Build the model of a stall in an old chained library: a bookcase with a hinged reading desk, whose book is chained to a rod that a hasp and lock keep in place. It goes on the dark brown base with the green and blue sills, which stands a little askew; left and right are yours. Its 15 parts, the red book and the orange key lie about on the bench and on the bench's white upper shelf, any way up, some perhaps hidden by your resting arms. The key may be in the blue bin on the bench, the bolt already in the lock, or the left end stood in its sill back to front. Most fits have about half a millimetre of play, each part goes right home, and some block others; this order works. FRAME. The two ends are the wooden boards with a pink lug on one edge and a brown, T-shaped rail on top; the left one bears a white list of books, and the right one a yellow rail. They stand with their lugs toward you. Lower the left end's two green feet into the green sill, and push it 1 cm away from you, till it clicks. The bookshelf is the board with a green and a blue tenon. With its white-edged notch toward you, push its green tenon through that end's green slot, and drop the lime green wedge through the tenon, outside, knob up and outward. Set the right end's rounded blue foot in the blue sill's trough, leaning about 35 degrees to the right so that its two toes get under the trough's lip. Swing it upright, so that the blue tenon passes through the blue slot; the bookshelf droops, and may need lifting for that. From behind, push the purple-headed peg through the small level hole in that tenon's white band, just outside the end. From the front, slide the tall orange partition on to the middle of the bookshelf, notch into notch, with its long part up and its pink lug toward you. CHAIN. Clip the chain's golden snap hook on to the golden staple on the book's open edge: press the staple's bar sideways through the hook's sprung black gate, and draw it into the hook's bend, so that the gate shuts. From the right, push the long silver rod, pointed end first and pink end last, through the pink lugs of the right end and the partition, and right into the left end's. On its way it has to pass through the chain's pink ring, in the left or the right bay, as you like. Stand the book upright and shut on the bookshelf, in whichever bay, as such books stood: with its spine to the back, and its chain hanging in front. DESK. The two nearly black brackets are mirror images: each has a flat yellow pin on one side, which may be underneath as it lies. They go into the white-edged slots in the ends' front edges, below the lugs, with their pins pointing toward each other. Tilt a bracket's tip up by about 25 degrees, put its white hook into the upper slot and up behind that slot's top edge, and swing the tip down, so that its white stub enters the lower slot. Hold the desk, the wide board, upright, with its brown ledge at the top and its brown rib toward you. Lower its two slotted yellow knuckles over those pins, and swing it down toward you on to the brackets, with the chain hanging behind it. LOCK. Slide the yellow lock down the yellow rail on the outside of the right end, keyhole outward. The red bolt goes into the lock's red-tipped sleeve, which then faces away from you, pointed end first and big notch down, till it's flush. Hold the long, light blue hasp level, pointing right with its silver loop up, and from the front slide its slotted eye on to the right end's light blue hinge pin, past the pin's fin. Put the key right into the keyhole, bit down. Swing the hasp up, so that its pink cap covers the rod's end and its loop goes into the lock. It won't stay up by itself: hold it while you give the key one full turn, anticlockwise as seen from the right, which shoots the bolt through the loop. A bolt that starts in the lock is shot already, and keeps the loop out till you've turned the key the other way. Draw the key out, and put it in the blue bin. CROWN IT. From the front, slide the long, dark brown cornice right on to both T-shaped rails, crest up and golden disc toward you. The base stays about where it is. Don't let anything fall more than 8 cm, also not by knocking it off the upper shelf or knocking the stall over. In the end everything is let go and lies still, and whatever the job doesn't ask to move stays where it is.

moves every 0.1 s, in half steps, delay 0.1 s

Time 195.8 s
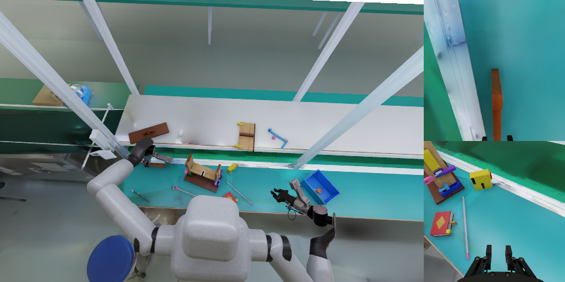C561 R590762316448562558582518555021e598719203 L391792370475597504487500401031e387686303

L500506500500502502469
L500504500500500500481
L500504500500500500491
L500504498500500500491
L500504498500500500491
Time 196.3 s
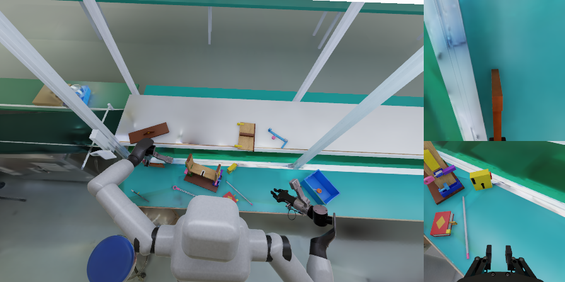C561 R590762316448562558582518555021e599718203 L391792371475597504486500401010e388687303

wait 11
R516502495498500500500e508488499
R556506479494500503500e528460500
R605504465494502503500e549428504
R637494464e559408513
R642482472498502496500e561406527
R619474486501500494500e549422536
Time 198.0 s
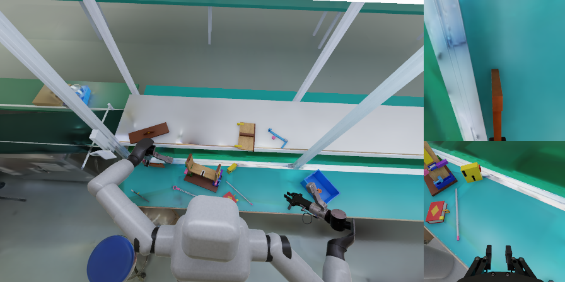C561 R612760311447561558582520554021e607705204 L391792371475597504486500401010e388687303

R576482493e532452527
R532494497e513480515
R506498501
hold
hold
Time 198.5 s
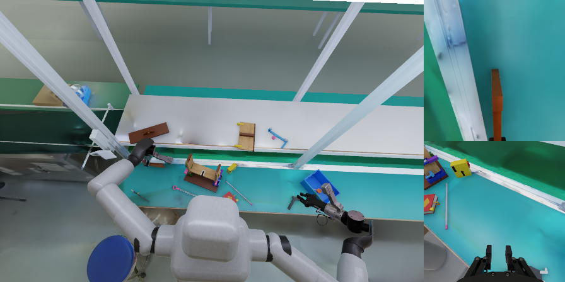C561 R625757309448563558582518554021e613696208 L391792371475597504486500401010e388686303

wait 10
L500492498
L500480498
L498470500
L496466502
L498466502
L498480502
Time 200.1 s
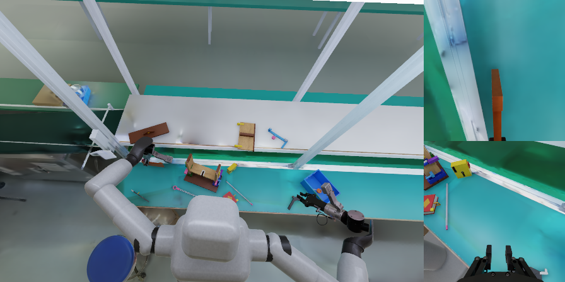C561 R625757309448562558582518554021e614696209 L391787370475597503486500401010e386684301

L497484492
L496480482
L496476480e486476481
L496476482e488476481
L496476482
